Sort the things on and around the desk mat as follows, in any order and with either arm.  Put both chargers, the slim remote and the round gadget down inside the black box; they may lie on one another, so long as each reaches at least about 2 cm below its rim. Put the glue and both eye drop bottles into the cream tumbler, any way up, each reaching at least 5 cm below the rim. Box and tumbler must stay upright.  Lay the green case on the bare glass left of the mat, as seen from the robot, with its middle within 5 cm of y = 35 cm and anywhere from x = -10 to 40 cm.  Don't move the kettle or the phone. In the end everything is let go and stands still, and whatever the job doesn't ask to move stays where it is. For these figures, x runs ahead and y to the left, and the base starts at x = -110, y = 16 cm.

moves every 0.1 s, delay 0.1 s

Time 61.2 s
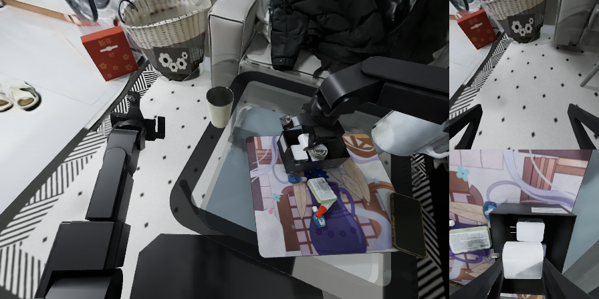C560 R561619325501600500484500599041e616540286 L438629352491554584599515500100e432606234

R498514506
R497512503
R498510506
R498511506
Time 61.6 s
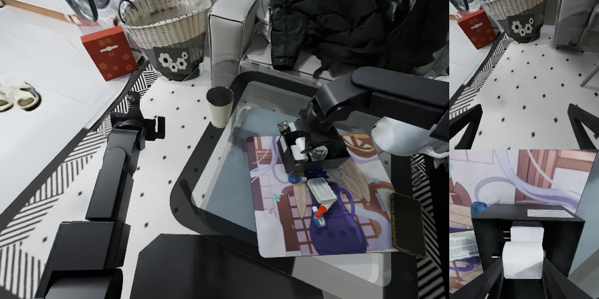C560 R562627325501600500485501599041e614544286 L438629352492554584599515500100e432606234

R496508504
R496505505
R497503506
R498504505
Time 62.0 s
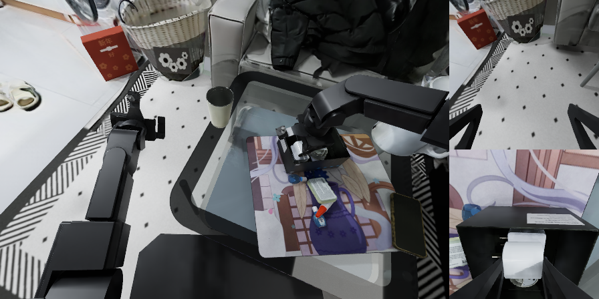C560 R561631325501600499484501599041e613546287 L438629352492554584599515500100e432606234

R497503505
R497502505
R497503505
R497501505
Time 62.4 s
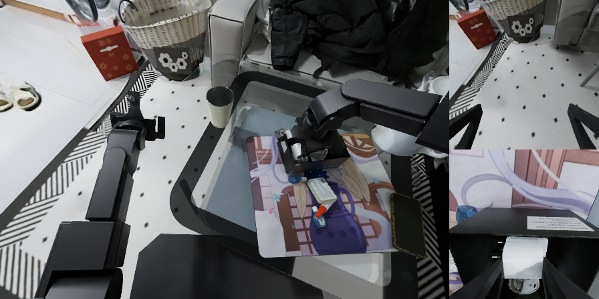C560 R561634325501600499484501599041e612547287 L438629352492554584599515500100e432606234

R497499504
R497499504
R497499504
R498499503
R498498503
R498499503
R498499503
R498499503
R498499503
R498499503
R498499502
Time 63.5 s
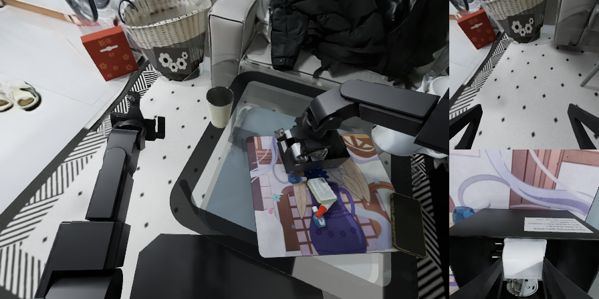C560 R561634326501600500485500599041e612548287 L438629352492554584599515500100e432606234

R498499501
hold
R499499501
R499499501
R499499501
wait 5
R499499500500500500514
R499499500500500500512
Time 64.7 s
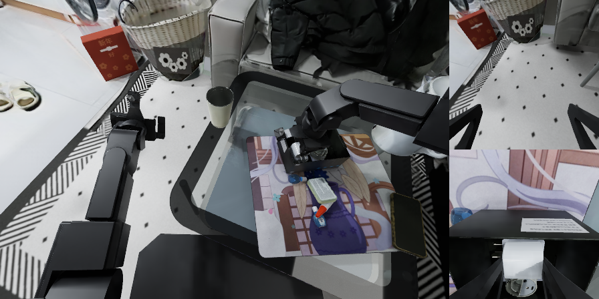C560 R561634326500600500485500599042e612548287 L438629352492554584599515500100e432606234

R499499500500500500510
hold
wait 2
R500487501
R500476501
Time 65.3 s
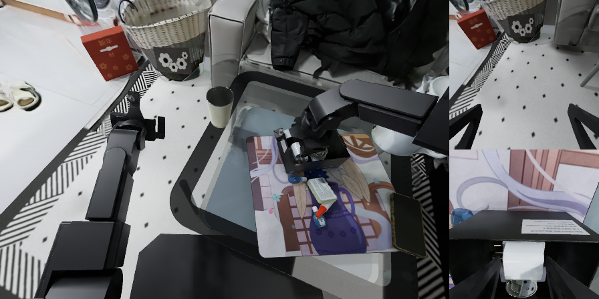C560 R561634325501600499486501599051e612547287 L438629352492554584599515500100e432606234

R500462501501503502500
R499452501502505502500
R509461496503511501507
R511473489502515502507
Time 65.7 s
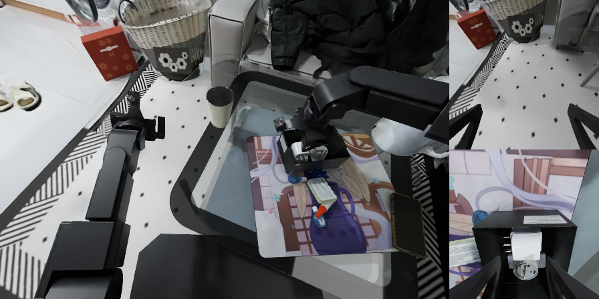C560 R559621326500600500496500600054e615544285 L438629352492554584599515500100e432606234

R509484482500516502512
R508491480500516502508
R506497478500516503511
R507498479500517502508
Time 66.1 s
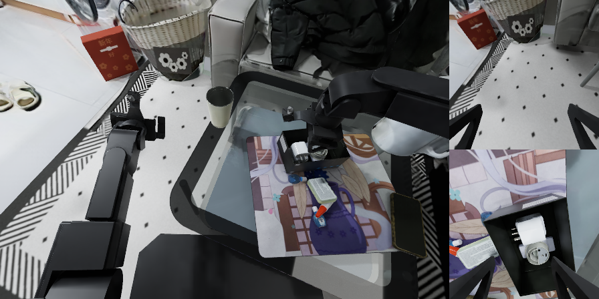C560 R562618321498600501522499598067e622543279 L438629352492554584599515500100e432606234

R508499479499517502512
R506499480500516503508
R508500480500516502500
R508500480500517502500e513495484
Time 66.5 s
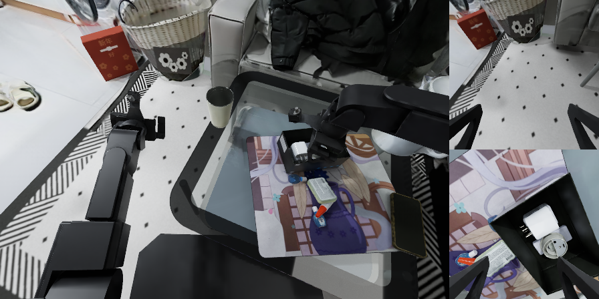C560 R564619316496600503547499588078e626544272 L438629352492554584599515500100e432606234

R507500480500517502500e512495485
R508501478500515501500
R507505474499516501500
R507505474498516501500
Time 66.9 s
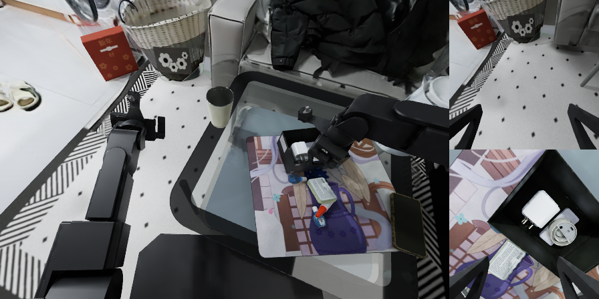C560 R567621311496600506569499572078e629545267 L438629352492554584599515500100e432606234

R506501478500516502500
R507498482501517502500
R507500480500517502500
R506501480501517502500
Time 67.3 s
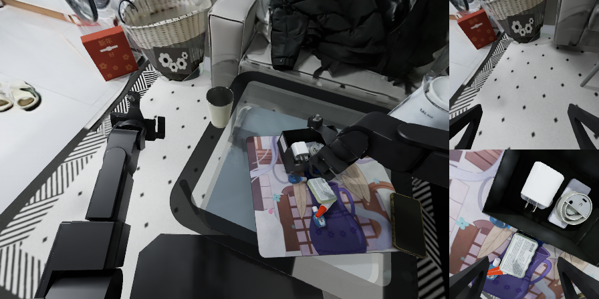C560 R569623305496600507586499552078e631549262 L438629352492554584599515500100e432606234

R506503480501517501500
R506503480500516501500
R505505482501515502500
R505505485501513502500
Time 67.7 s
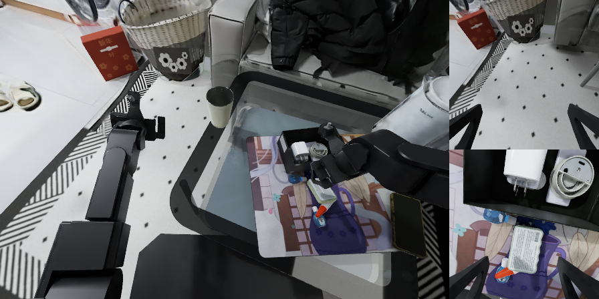C560 R571626299498599511596499528078e632552257 L438629352492554584599515500100e432606234

R504505486500510501500
R503504492500506500500
R500503494
R500504496500501501500
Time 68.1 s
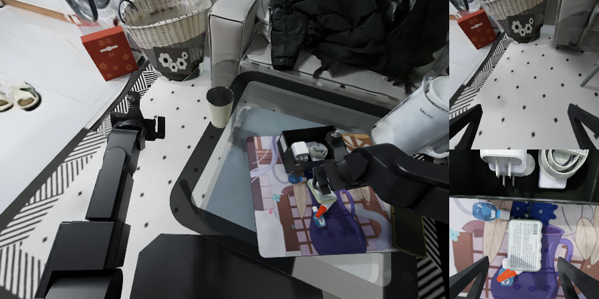C560 R572629296499599511598499519078e632555255 L438629352492554584599515500100e432606234

R502505496500502501500
R503506496499503500500
R503506497499503500500
R502504499
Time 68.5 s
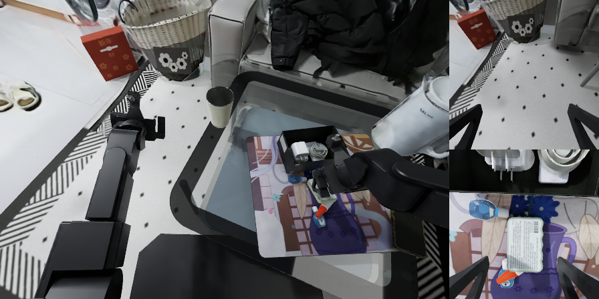C560 R573632295499599511599499516078e632556254 L438629352492554584599515500100e432606234

R500502499
hold
hold
hold
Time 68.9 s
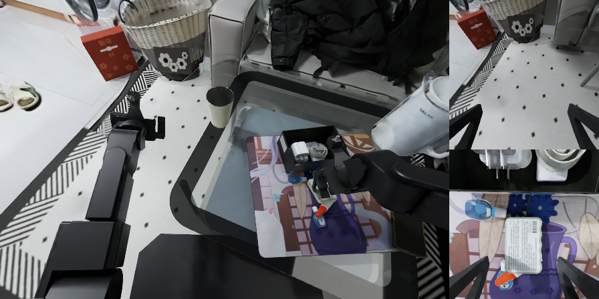C560 R573632295499599511599499515078e632556253 L438629352492554584599515500100e432606234

hold
hold
R500506502
R500513503
R500518501
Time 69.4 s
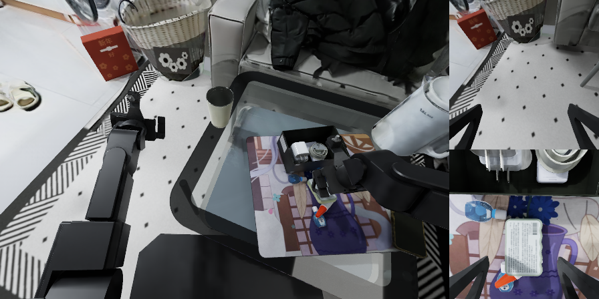C560 R573634296498599512599500515078e631557254 L438629352492554584599515500100e432606234

R501520500
R502516499
R502513499
R501510498
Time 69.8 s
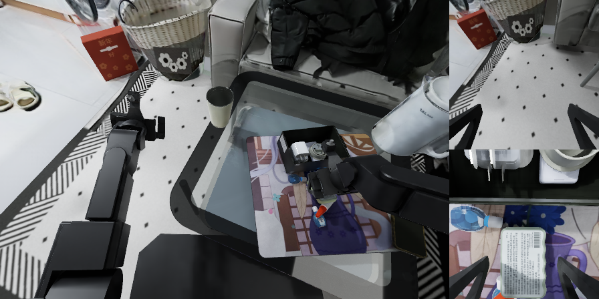C560 R573640296499599512599500515078e630560254 L438629352492554584599515500100e432606234

R500509498
R500506497499499499460
R500503498500499499460
R500502498500499500474
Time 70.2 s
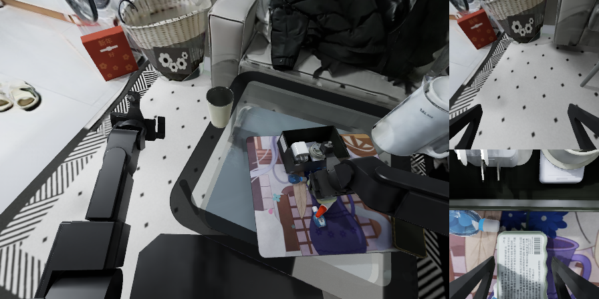C560 R573642296499599511599500515053e629561254 L438629352492554584599515500100e432606234

R500501498500499500487
R501502497499499499487
R501502497499500499487
R501490497
R500479497
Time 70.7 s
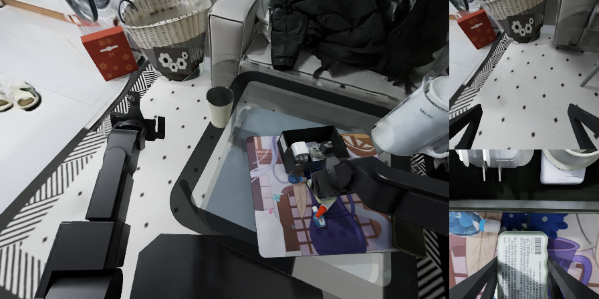C560 R573642296499599510599499514053e629560254 L438629352492554584599515500100e432606234

R499464499
R498453503503497501490
R503449505504498500490
R502449504503498500490
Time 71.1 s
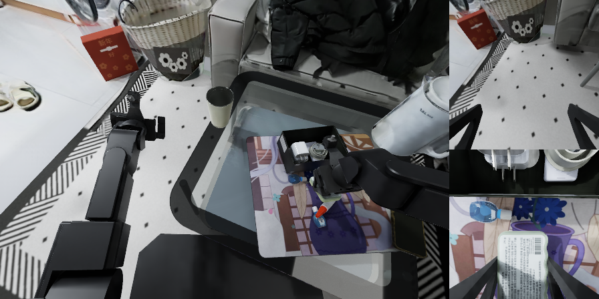C560 R572629295499600508599500514053e631556255 L438629352492554584599515500100e432606234

R484455510506496501490e501490508
R473461515508495501490e491499519
R463481514506494502490
R455495516506491503490
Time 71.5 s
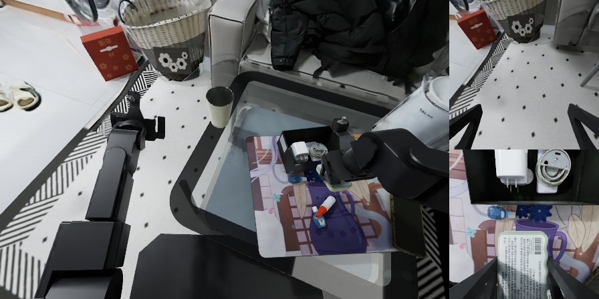C560 R566616301499599516599499516052e630554259 L438629352492554584599515500100e432606234

R458508507503492502490
R480507504502496499490
R482507508502497499490
R478508512504496499490
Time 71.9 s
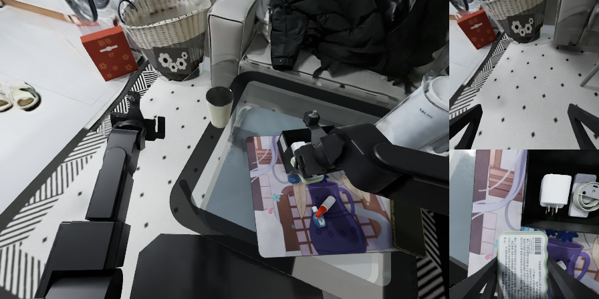C560 R554618304495598519597501523052e621560268 L438629352492554584599515500100e432606234

R466512513504494500490e472510526
R477508507502496499490e481503520
R482507508502496499490
R477510511503496499490
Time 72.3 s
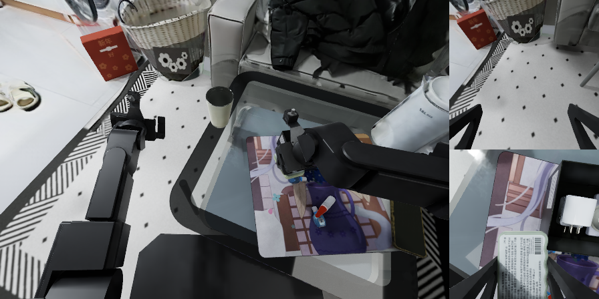C560 R543621308493597523596501527052e613564275 L438629352491554584599515500100e432606234

R467513512504495500490
R476507508503495500490
R482507509503496499490
R478510512504496499490
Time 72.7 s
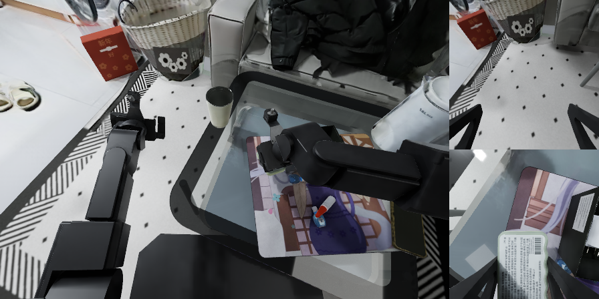C560 R533624312490596525595502532052e605568279 L438629352491554584599515500100e432606234

R469512515505495499490
R476507508503495499490
R480507510503496499490
R478509514504496499490
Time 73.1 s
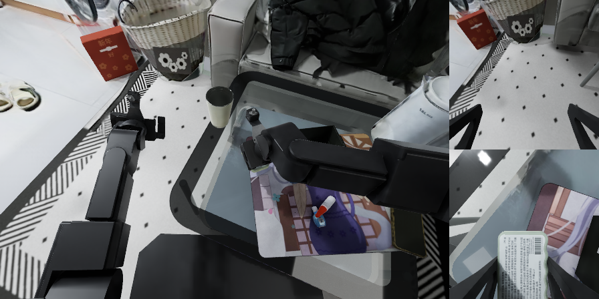C560 R522628316487595529593502537052e597572283 L438629352491554584599515500100e432606234

R470511515505495499490
R476506508504495500490
R481507509503496499490
R479510513504496499490
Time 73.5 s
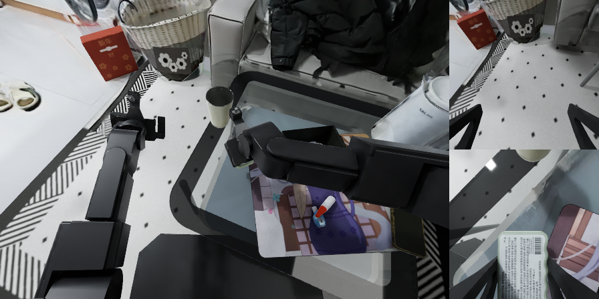C560 R512631321484593532591502541052e588574286 L438629352491554584599515500100e432606234

R470513515504496499490e471509505
R477507507503496499490e479507503
R485511506502498500490
R489514508502498500490
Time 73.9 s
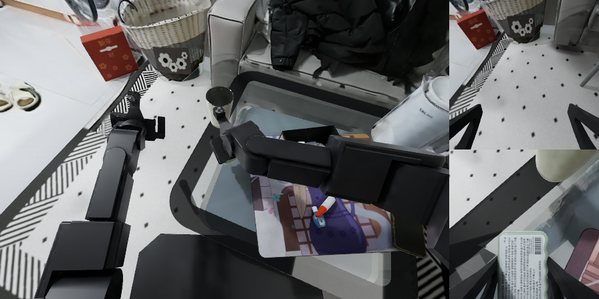C560 R502634325481592535588501547052e580577287 L438629352491554584599515500100e432606234

R490516509501499499490
R485510506
R490506503501499500490
R497509502
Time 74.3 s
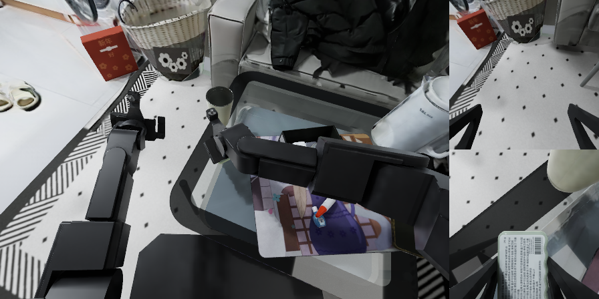C560 R497638328480591537588500548052e576578287 L438629352492554584599515500100e432606234

R500510501
R499511500
R498509499
R498508500
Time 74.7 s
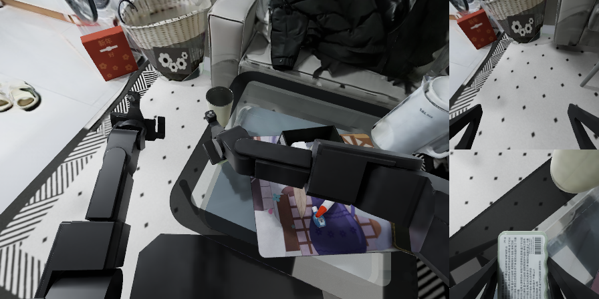C560 R497642328481591537588499548052e575579287 L438629352492554584599515500100e432606234

R499508500
R499507500500499500490
R499504499
R500502499
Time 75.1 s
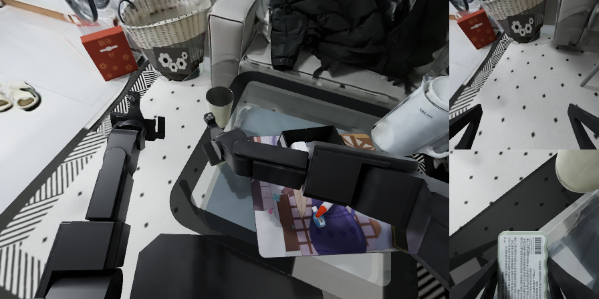C560 R496644329480591537587499548052e574580287 L438629352492554584599515500100e432606234

hold
hold
R500501499500500500518
R500501499500500500518
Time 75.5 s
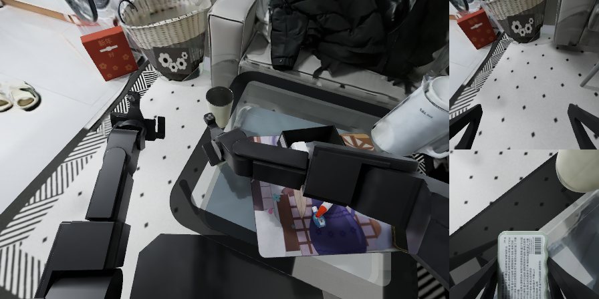C560 R496644329480591537588499548054e574580287 L438629352492554584599515500100e432606234

R500501499500500500515
hold
hold
hold
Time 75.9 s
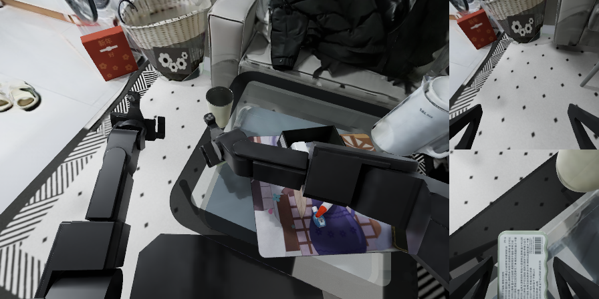C560 R496644328480591537588499548069e574580287 L438629352492554584599515500100e432606234

hold
R500488499
R500476500
R499459500502497502495
R503447504504495502495
R518451500506490503492
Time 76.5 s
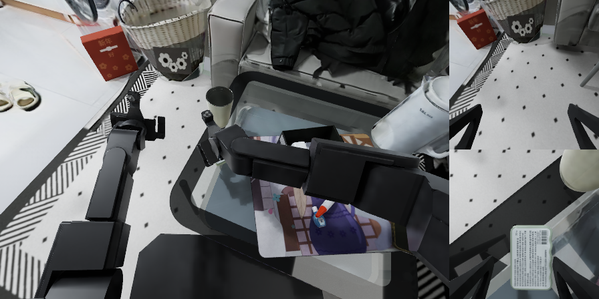C560 R494634326479591534587502550064e578577288 L438629352492554584599515500100e432606234

R534462495507485503495
R545478489506483503492
R544487487506483503495e561484480
R528491492504490502500e538490486
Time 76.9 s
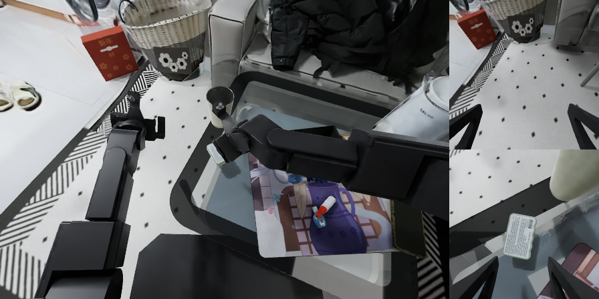C560 R507625322466588535572501569054e594570286 L438629352492554584599515500100e432606234

R527492493504490503495
R530494487504484504495
R531495490502491502500
R539499493502492500500
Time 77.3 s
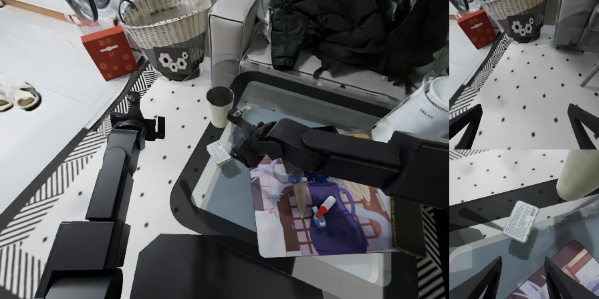C560 R517624320458584533562500579049e607565280 L438629352492554584599515500100e432606234

R531495486503484504500
R527495491502490502500
R539498495502492499500
R533498486502484503500
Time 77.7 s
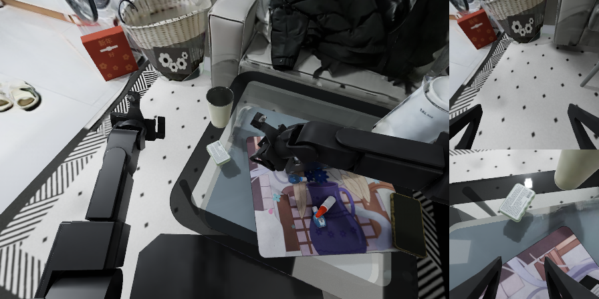C560 R524622315445579527546501589049e618558274 L438629352492554584599515500100e432606234

R530501492502490500500e521483486
R543506498502493497500e522482483
R538501491502487502500
R535501497502493500500
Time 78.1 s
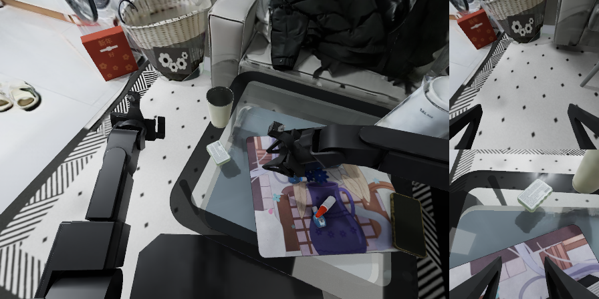C560 R531621308435574514524502597049e625552270 L438629352491554584599515500100e432606234

R542503502502494499500
R537498494502486503500
R535500499502492499500
R542504500501493498500
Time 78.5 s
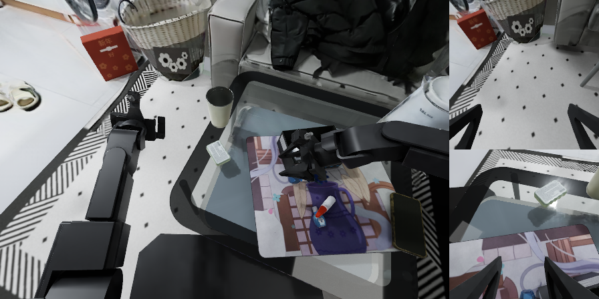C560 R543620306430571508512501599049e629547266 L438629352492554584599515500100e432606234

R539502489501486502500
R535504496501492499500
R539503496500493499500
R539501488500486502500
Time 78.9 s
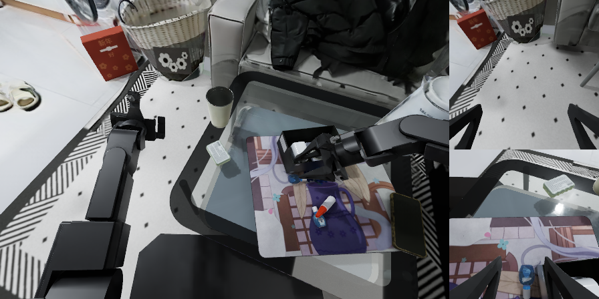C560 R551620302425566495492499600049e632542264 L438629352492554584599515500100e432606234

R535502495499492499500
R538502496499493498500
R538500489499486502500
R532502493499492500500
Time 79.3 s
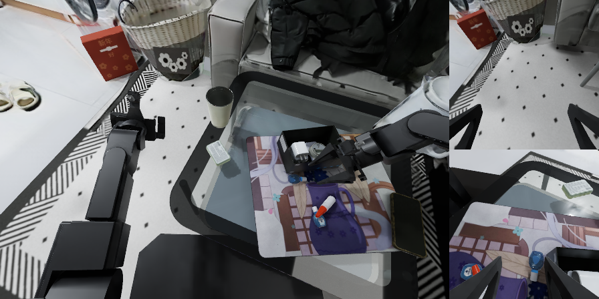C560 R562620297424562479473499596049e633540264 L438629352492554584599515500100e432606234

R534503493499492500500e504494496
R539501487498486502500
R530502493498493500500
R527511494499495499500
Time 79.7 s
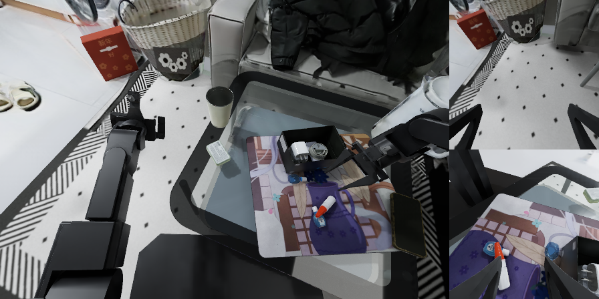C560 R572621294426559468460499591049e633539265 L438629352492554584599515500100e432606234

R525515492499493501500
R526520491498494498500
R521516494498495498500
R511510497499496498500
